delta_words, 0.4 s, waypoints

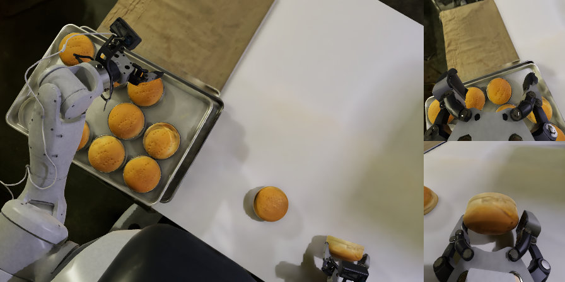R 385 1150 -136, 26 34 90, 96 0 -28, 107. L -170 952 368, 60 57 56, 69 0 -73, 120. Camera 1155, 0 99 15, 100 0 0

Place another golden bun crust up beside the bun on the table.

R near 1 tipaway 0 close 8
